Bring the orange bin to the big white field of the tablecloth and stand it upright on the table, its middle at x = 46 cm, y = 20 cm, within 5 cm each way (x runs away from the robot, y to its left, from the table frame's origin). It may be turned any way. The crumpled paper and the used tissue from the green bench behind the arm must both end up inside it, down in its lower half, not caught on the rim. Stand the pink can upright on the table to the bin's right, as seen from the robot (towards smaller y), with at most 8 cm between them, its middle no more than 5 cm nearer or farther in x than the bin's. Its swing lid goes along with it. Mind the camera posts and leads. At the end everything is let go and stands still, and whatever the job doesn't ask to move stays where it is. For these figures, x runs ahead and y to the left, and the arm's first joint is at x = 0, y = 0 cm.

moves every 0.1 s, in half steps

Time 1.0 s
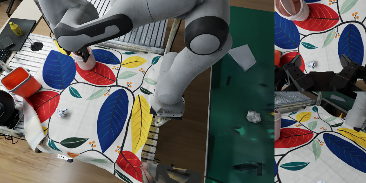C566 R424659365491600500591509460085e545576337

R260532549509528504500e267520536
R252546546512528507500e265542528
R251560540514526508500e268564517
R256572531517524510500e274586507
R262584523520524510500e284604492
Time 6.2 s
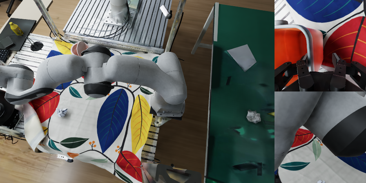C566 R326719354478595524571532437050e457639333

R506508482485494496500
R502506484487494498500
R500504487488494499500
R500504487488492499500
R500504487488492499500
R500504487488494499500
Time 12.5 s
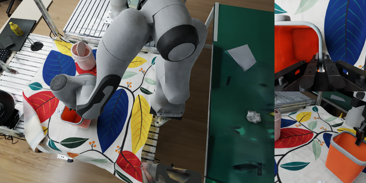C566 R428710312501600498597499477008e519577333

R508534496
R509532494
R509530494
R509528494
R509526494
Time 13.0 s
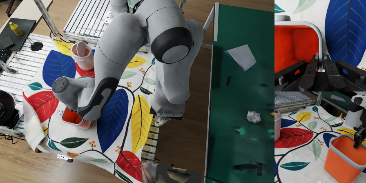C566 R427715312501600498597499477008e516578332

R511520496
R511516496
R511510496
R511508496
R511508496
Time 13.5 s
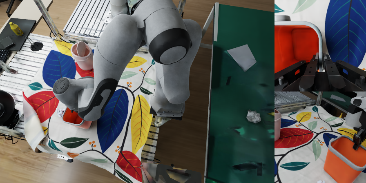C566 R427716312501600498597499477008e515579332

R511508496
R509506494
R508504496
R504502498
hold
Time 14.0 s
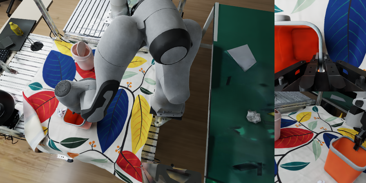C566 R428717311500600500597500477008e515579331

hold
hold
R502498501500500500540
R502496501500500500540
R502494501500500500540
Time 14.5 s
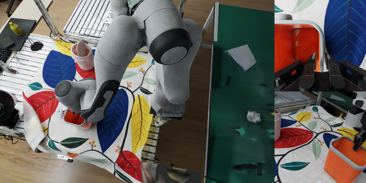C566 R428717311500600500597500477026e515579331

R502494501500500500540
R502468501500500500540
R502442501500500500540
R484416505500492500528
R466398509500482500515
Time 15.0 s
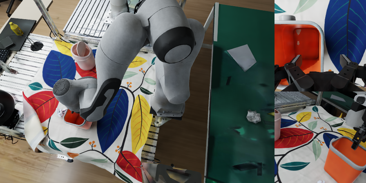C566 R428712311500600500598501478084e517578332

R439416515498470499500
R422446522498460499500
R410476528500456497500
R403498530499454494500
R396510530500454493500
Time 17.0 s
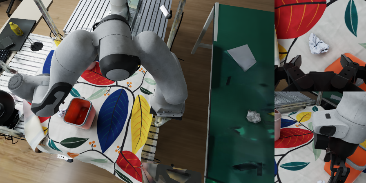C566 R379720322500600503582498558085e481598330

R479518502493494500500
R480520503493496500500
R482520501493496500500
R482520501493496500500
R482520501493496500500
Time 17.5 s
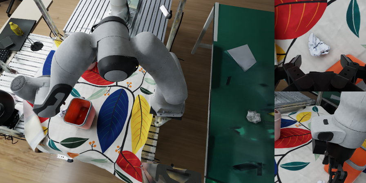C566 R379723322500600503581498558085e480599330

R482520501493496500500
R482514501493496500500
R481508499493496500500
R481502499493496500500
R480498500494496501500
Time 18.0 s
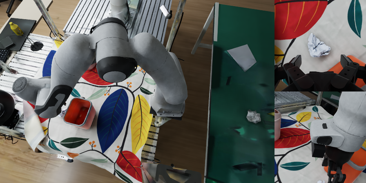C566 R379726322500600503581498558085e479600330

R482498501494496501500
R482498501494496501500
R484500501494496498500
R488502499
R496504499
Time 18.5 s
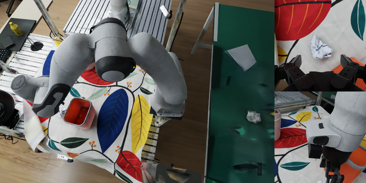C566 R376725323499600501580500560085e478601331

hold
R505500496
R505496496
R504496498
R503496500
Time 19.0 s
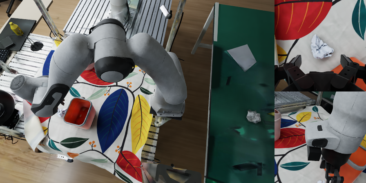C566 R376726322501600500580500560085e477602331

R503496502
R503496502
R503496502
R503496502
R502500501502492501500
R503504500502484501500
R501508498502472501500
R500514497502464501500
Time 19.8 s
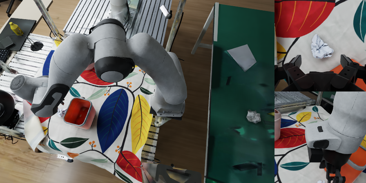C566 R376726322501600500574500567085e477602331

R500520497502458501500
R497526500502454501500
R495536504502450501500
R492542504503448502500
R489558504504456505500
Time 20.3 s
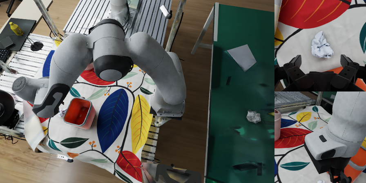C566 R377729321502600498552500586085e476603332

R488566503504466505500
R488566503504476505500
R488550503504484505500
R485542504504490505500
R483534503504494505500
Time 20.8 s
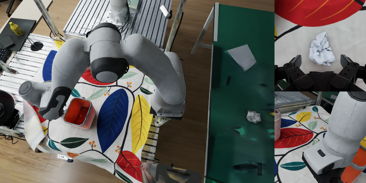C566 R378738321502600499542500591085e472608333

R483532503504494505500
R485532504504496505500
R485532504504496505500
R485532504504496505500
R485530504504496505500
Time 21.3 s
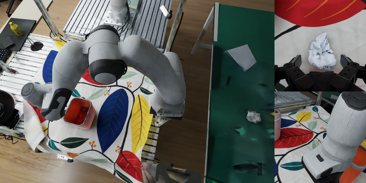C566 R377742321502600499541501591085e471610333

R485528504502496504500
R485522504502496504500
R485516504504496505500
R485512504504496505500
R486512502504496505500
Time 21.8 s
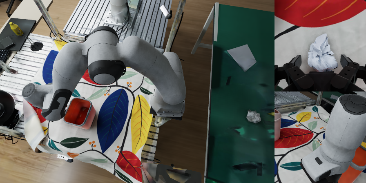C566 R377744321502600498541501591085e470611333

R486510502504496505500
R488512503504496505500
R489510502
R494508501
R496504499
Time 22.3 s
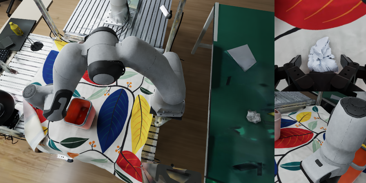C566 R376745321500600500538500592085e469612333

R497500500
hold
hold
hold
hold
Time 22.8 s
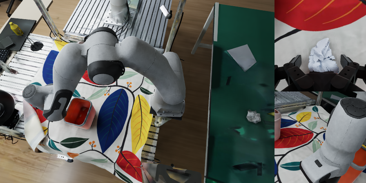C566 R375745321500600500539500592085e469612333

hold
hold
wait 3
R503498500501500498460
R503498500501500498460
R503498500501500498460
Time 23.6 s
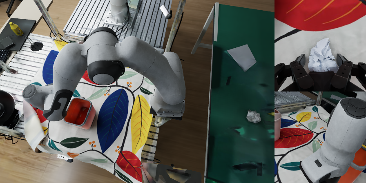C566 R375745321500600500540500592060e469612333

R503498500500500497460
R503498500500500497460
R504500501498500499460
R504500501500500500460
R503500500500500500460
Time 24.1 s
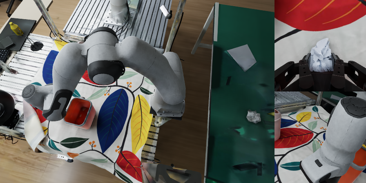C566 R375745321500600500539500592042e469612333

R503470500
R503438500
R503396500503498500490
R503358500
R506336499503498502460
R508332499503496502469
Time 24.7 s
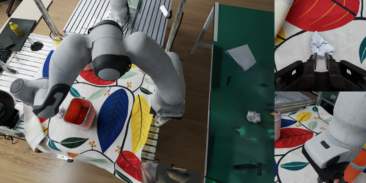C566 R374729321500600501539498592019e474605333

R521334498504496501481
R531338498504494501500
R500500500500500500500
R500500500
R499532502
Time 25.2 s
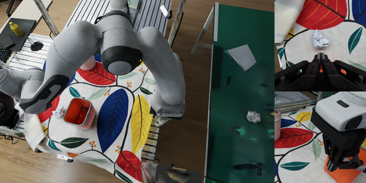C566 R375708321501600503538497592001e483596333

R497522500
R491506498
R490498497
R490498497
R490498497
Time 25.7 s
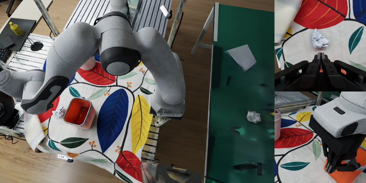C566 R375710321502600503539497592001e482597334

R492498497
R497500498
hold
hold
hold
hold
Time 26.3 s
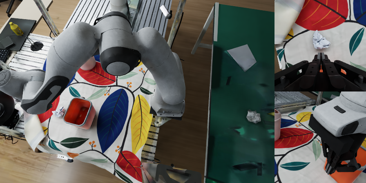C566 R374710321500600503539497592001e482597334

R500510500500490500540
R498520499500482500540
R497532500498468499540
R495542504498458499540
R494550508498452499540
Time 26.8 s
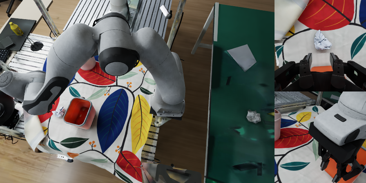C566 R374714320500600501526499596046e480598334

R491554508500446500540
R490554507500444500533
R489554504500442500520
R489554504500442500507
R486552505499442502500
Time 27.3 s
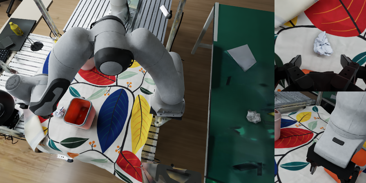C566 R374724321500600500494500600085e476603337

R484558505499442502500
R482564507499440502500
R482570507500452500500
R482570504500464500500
R480564503502472501500
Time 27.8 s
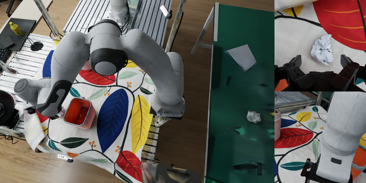C566 R373735321500600498467501594085e471608339

R482544501502480501500
R483534500502486501500
R483528503502490501500
R485524504502490501500
R485526504502490501500
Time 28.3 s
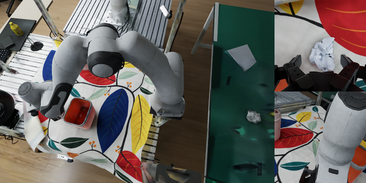C566 R373742321500600498463502593085e469612340

R486526505502492501500
R486526505502492501500
R486526505502492501500
R485524506503492500500
R487518508503492500500
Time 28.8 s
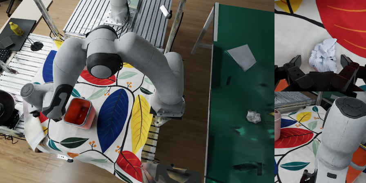C566 R373745321500600498463502593085e467614340

R487512508503492500500
R487506508503492502500
R487504508503492502500
R487504508503492502500
R490504507503492500500
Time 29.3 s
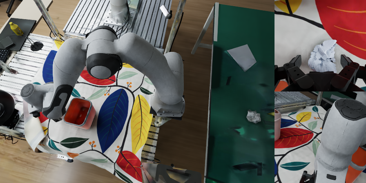C566 R372746321499600498462502592085e467615340

R491504506503494500500
R494506505
R496504505
hold
hold
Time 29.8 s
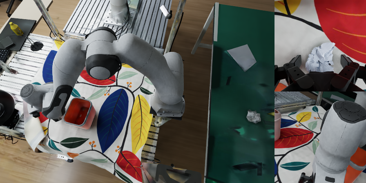C566 R371747321499600499460501592085e466617340

hold
R503496500
hold
hold
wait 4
R503498500500500500460
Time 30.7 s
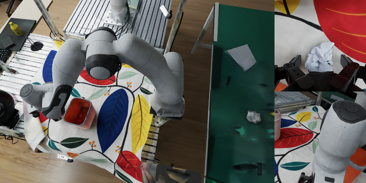C566 R371747322500600499460501592084e466617340

R503498500500500500460
R503496500500500500460
R503496500500500500460
R503496500500500500460
R504498498500500500460
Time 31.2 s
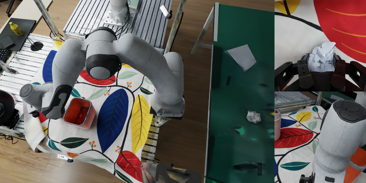C566 R371747322499600499460501592048e466617340

R504498498500500500460
R503498500500500500460
R504496501
R503496502
R503482502
R503470502
R504438501500504500490
R504412501502508501490
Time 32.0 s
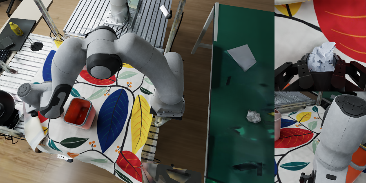C566 R370742322499600500460500591048e468614340

R508382499502514501490
R511362496502518501490
R514352491502522501490
R517350487500524503490
R526356485500528503490
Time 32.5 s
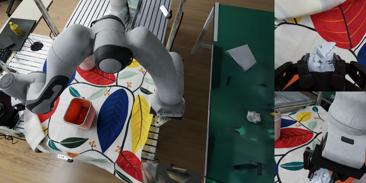C566 R369716323497600504468495595048e477602338

R536364482500532503490
R558398478502534501490
R575430476503536502490
R589468474503536502490
R598494475503534502490
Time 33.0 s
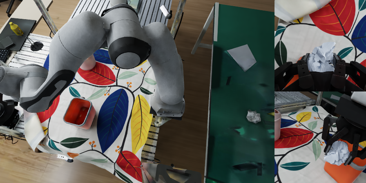C566 R378698320497600509487491599048e490591335

R600508479504534505490
R596512481505532506490
R594512485506532509490
R591510485508530509490
R563506492506522509490
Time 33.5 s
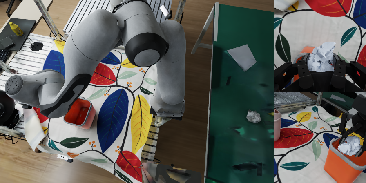C566 R396700316498599513506488599048e501584333

R559504491506520509490
R550504492504520508490
R548504493504518508490
R534504495504514508490
R529502494504512508490
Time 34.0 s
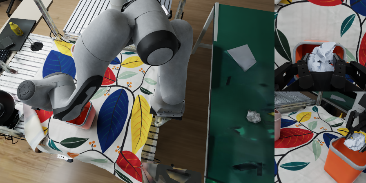C566 R404700314498599515516485598048e507581332

R526502495502510507490
R524502495502510507490
R521502495502510507490
R519502494502510507490
R518502493502508507490
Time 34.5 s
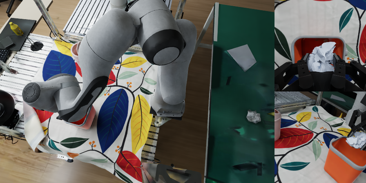C566 R410701314498599517522484596048e510580332

R516502492502508507490
R515502494502506507490
R509500494502506507490
R504500495502504507490
R498500496501502506490
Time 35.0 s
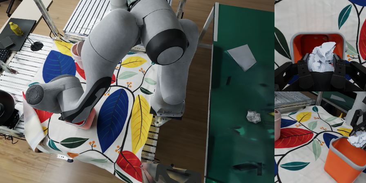C566 R412701313498598518524483595048e512579331

R498500496
R497500498
R495500496
hold
hold
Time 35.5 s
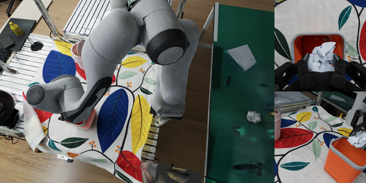C566 R412701313496598518525484595048e512579331

hold
hold
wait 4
R500518503
R502536507
R501558508
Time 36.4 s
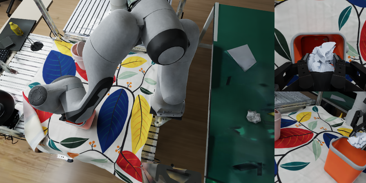C566 R412702313495598518525483595048e512580331

R498576513
R491592516
R487604518
R484610518
R483610517
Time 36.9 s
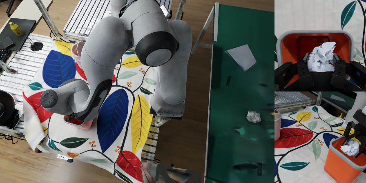C566 R413716316494598519525483595048e505582332

R484582511
R483574510
R481566509
R480562510
R480552507
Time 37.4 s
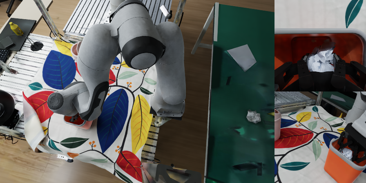C566 R413727318495598518525484595048e498586332

R480550507
R479546505
R476544505
R476542505
R475540504
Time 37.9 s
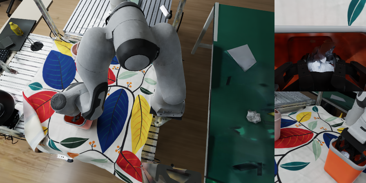C566 R414732319495598518525484595048e494588332

R475540504
R473538503
R473538503
R474532501
R476528502
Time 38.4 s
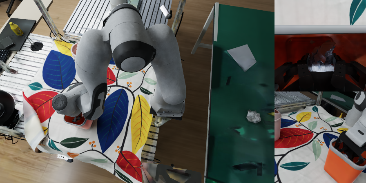C566 R414736319495598518525484596048e491589332

R476524502
R476520502
R476520502
R476520502
R479520502
